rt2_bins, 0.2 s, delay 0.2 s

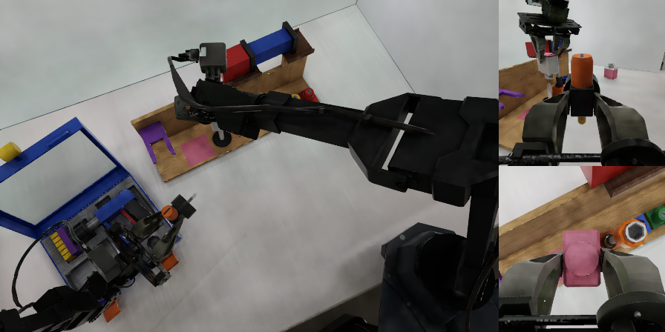R 501 -107 148, 39 -20 -90, -49 -87 -3, 38. L 341 86 143, 29 -96 4, -96 -29 0, 26. Camera 153 15 763, 31 -17 -94, -51 -86 -1

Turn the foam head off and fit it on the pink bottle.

0 127 128 128 128 128 128 255 128 128 128 128 128 128 255
